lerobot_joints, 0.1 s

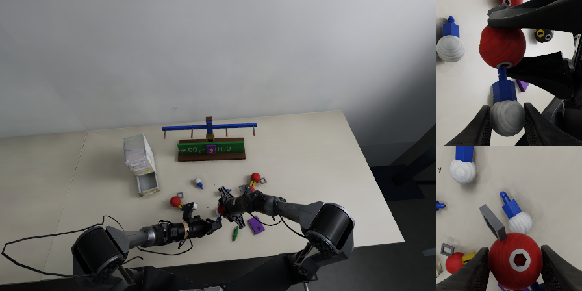R joints 44 92 -40 29 19 80, 218 -49 80, 22 41 -88, -83 -39 -39, 45. L joints -51 97 -22 38 -38 -90, 158 -13 88, 21 -79 -57, -18 -61 77, 29. Camera -87 -25 983, 56 -3 -83, -9 -100 -3
{"right_j1.pos": 43.6, "right_j2.pos": 91.8, "right_j3.pos": -39.8, "right_j4.pos": 28.7, "right_j5.pos": 19.1, "right_j6.pos": 79.8, "right_grip.pos": 45, "left_j1.pos": -50.6, "left_j2.pos": 97.0, "left_j3.pos": -22.2, "left_j4.pos": 38.1, "left_j5.pos": -38.1, "left_j6.pos": -90.1, "left_grip.pos": 29}

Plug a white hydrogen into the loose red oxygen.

{"right_j1.pos": 43.4, "right_j2.pos": 91.7, "right_j3.pos": -39.8, "right_j4.pos": 29.1, "right_j5.pos": 19.1, "right_j6.pos": 79.6, "right_grip.pos": 0, "left_j1.pos": -50.3, "left_j2.pos": 97.1, "left_j3.pos": -22.7, "left_j4.pos": 38.4, "left_j5.pos": -38.0, "left_j6.pos": -90.2, "left_grip.pos": 0}
